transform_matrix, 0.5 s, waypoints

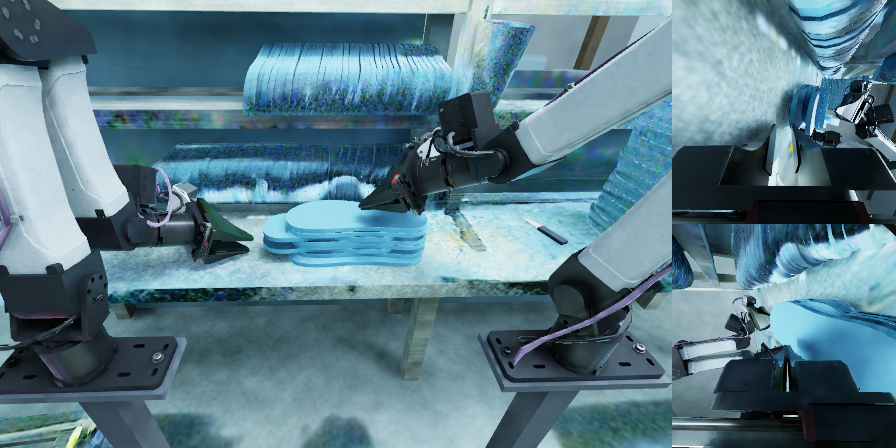R 244 -62 112, 47 75 -47, 0 -53 -85, 0. L 246 165 27, 55 -74 -38, 5 -43 90, 24. Camera -261 11 407, 83 -3 -56, -3 -100 1
right matrix: 0.884 -0.003 0.468 0.244 -0.399 -0.526 0.751 -0.062 0.244 -0.850 -0.466 0.112; gripper: 0.000
left matrix: 0.835 0.052 0.548 0.246 0.516 -0.425 -0.744 0.165 0.194 0.904 -0.382 0.027; gripper: 0.024

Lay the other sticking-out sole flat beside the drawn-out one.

right matrix: 0.881 -0.016 0.473 0.248 -0.398 -0.564 0.724 -0.063 0.255 -0.826 -0.503 0.101
left matrix: 0.862 0.001 0.507 0.252 0.478 -0.335 -0.812 0.160 0.169 0.942 -0.289 0.034
